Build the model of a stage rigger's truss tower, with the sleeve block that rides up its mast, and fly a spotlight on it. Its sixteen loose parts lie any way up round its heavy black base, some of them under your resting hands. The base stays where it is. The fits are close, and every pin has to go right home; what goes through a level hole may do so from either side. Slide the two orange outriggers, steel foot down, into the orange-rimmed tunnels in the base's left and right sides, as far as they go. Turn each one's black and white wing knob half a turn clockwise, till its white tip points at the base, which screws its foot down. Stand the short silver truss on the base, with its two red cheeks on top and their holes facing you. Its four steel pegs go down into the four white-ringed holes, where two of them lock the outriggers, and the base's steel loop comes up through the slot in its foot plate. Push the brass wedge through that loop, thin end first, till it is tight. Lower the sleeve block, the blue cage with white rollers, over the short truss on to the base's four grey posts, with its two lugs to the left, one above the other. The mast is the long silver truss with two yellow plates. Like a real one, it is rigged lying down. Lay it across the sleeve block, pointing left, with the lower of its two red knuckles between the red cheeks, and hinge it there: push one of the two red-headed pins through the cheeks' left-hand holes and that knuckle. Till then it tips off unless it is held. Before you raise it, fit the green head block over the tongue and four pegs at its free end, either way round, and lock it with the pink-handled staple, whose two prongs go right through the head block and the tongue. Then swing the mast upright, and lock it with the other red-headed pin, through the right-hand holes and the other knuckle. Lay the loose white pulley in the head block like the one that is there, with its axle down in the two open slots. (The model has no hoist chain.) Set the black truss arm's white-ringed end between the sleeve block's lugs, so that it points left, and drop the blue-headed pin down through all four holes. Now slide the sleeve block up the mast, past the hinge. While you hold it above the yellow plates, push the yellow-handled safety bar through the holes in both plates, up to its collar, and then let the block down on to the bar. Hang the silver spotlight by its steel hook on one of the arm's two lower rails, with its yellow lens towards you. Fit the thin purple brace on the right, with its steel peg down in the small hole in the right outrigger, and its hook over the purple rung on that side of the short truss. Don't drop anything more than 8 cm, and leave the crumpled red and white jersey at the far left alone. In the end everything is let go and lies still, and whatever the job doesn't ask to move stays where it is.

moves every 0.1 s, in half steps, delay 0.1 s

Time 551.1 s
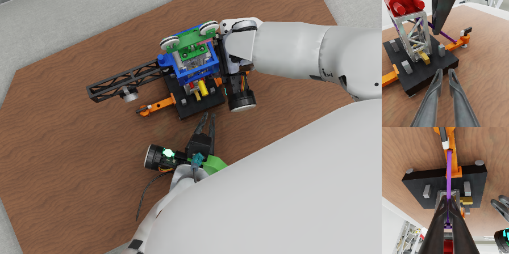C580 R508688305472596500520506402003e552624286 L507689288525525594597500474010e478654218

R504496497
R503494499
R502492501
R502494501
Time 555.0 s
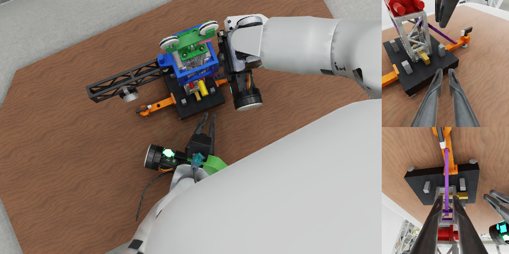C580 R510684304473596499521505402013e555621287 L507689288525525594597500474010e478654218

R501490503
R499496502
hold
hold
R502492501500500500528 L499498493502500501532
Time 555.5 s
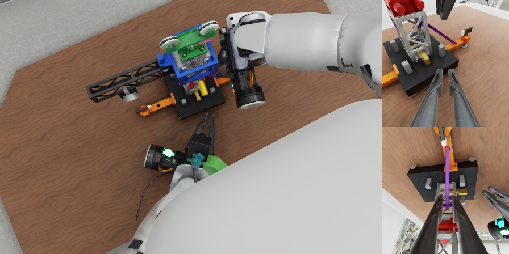C580 R511682305473596499521505402013e557620288 L507689288525525594597500474010e477654218

R504486502500500500528 L497496487502500501532
R504486502500500500516 L495498487499500502519
R502488501 L497500487
R502488501 L499500488
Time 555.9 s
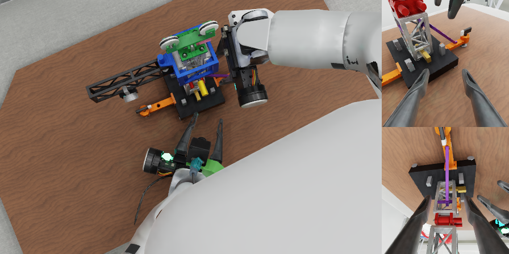C580 R512680305473596499521505402040e558618288 L506688286525525594597501474040e476654216

R502490501 L498500490
R501492503 L497500492
R501492503 L497500492
R502492501 L500500491
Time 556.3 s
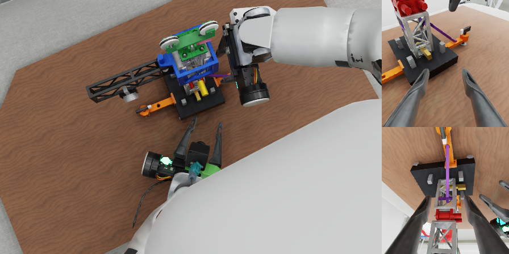C580 R512678305473596499521505402040e559617288 L506688284525525594597501474040e475654215

R501492498 L499500493
R500494500 L499500493
R501494503 L497500492
R502492501 L497500492
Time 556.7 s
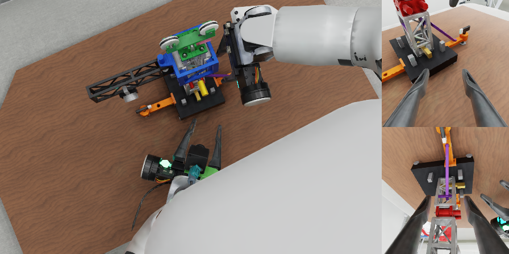C580 R512677305473596499521505402040e559616289 L505687283525525594597501474040e474654214

R502492501 L499500493
R502494501 L499500493
R502494501 L499500493
R500492500 L497500492
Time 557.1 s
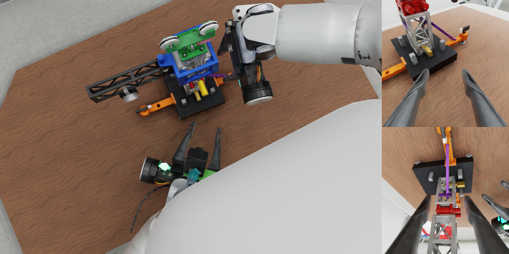C580 R513676305473596499521505402040e560616289 L505687282525525594597501474040e473654213

R500492500 L498500490
R502494501 L499500493
R502496501 L500502496
hold
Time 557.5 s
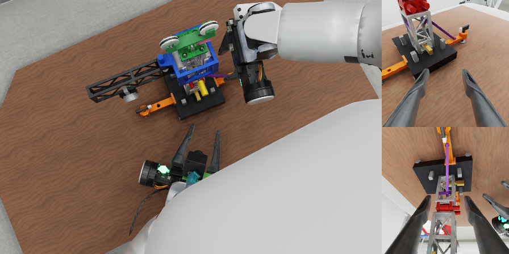C580 R513674305473596499521505402040e560615289 L505687281525525594597501474040e472654212

hold
hold
hold
hold
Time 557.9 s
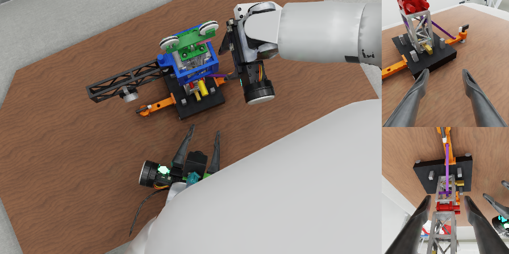C580 R513674305473596499521505402040e561615289 L505687281525525594597501474040e472654212

hold
hold
hold
hold
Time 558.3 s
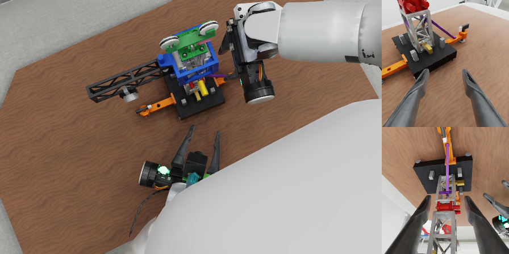C580 R513674305473596499521505402040e561615289 L505687281525525594597501474040e472654212

hold
hold
hold
hold
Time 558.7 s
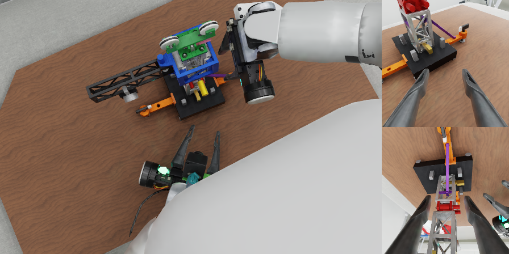C580 R513674305473596499521505402040e561615289 L505687281525525594597501474040e472654212

done
